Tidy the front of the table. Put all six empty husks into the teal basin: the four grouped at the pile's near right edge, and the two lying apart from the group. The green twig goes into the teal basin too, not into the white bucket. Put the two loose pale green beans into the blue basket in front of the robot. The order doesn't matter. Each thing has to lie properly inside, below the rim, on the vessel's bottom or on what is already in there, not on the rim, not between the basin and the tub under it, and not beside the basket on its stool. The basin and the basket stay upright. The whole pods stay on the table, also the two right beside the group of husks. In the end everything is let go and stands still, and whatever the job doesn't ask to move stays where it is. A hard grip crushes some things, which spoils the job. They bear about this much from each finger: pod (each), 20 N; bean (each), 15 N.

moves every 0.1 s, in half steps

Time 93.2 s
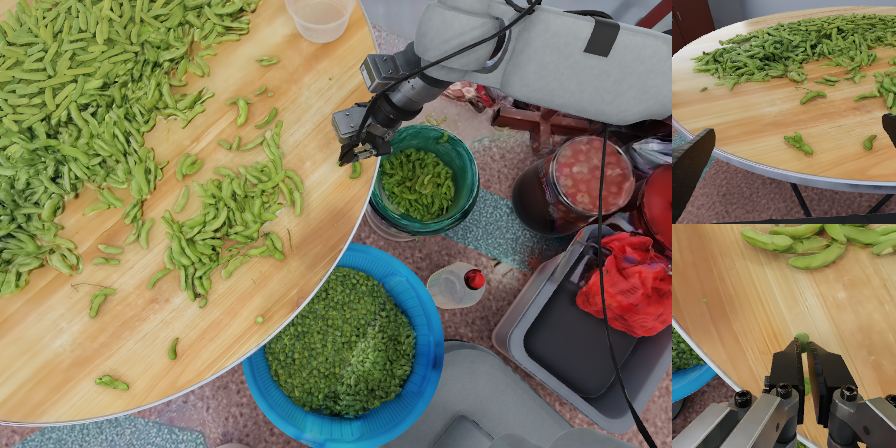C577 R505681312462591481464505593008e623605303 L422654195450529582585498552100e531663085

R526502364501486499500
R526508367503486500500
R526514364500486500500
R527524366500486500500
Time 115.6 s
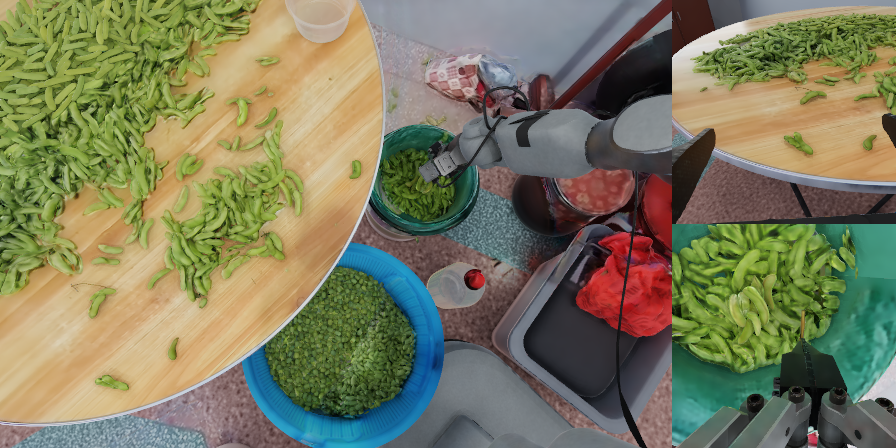C577 R565780352489596525445473579001e610628301 L422654195450529582585498552100e531663085

R527630509518508495500
R520614507515504495500
R522598512515504495500e466606445
R522574514514504496500e476588446
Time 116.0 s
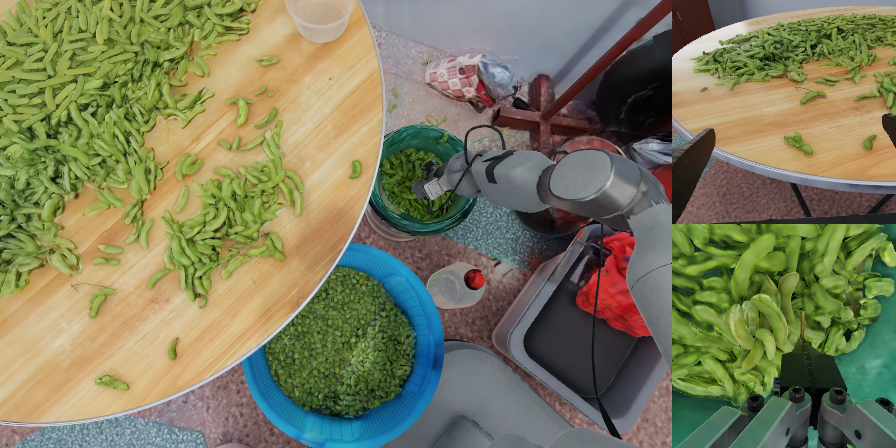C577 R567802353492593535446467577001e600649293 L422654195450529582585498552100e531663085

R520560510510504498500
R518540513507502498500
R513526515507504498500
R513510512506504500500
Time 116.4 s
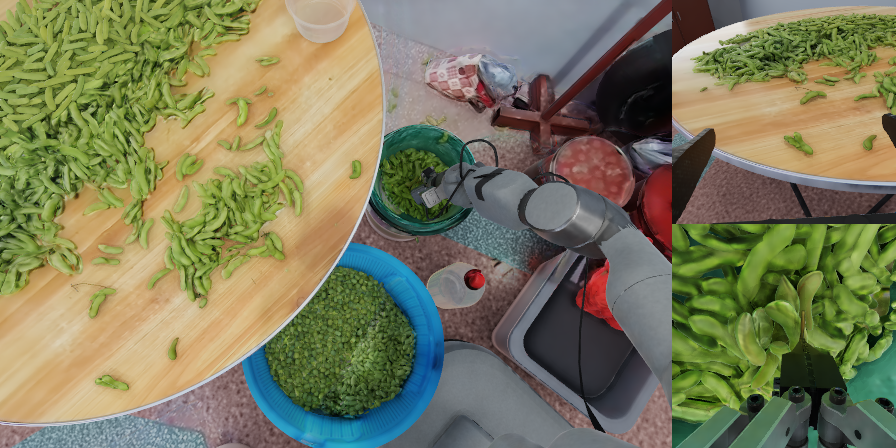C577 R568810353493592538446464576001e596659286 L422654195450529582585498552100e531663085

R507502507
R507500507
R507500504
R507500504
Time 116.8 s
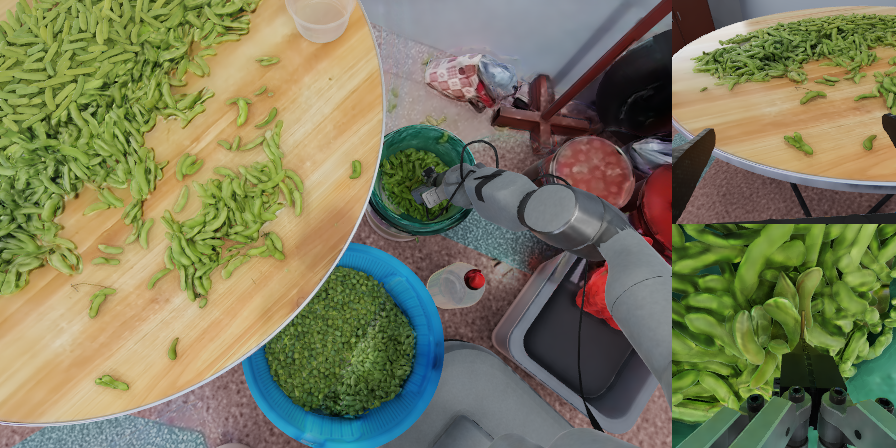C577 R569810354493592539447463576001e595660285 L422654195450529582585498552100e531663085

R504500501
R504500501
R503500503
hold
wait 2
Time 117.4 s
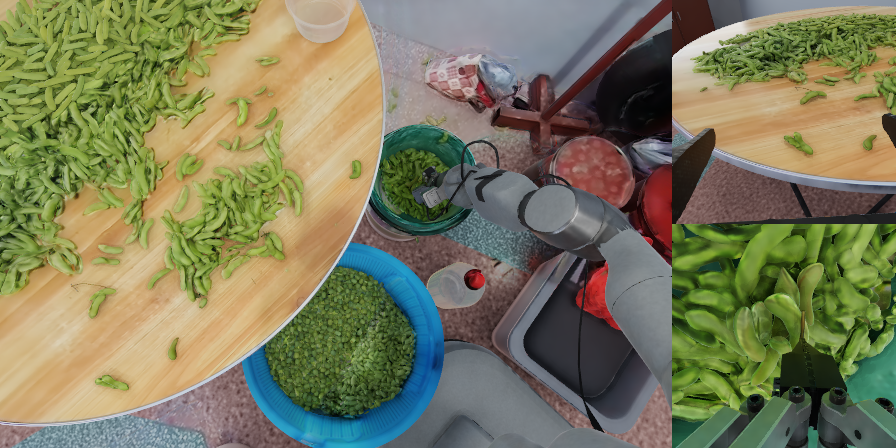C577 R569810354493592539447463576001e596660285 L422654195450529582585498552100e531663085

hold
R500500500500500500514
R500500500500500500513
R500500500500500500510
hold
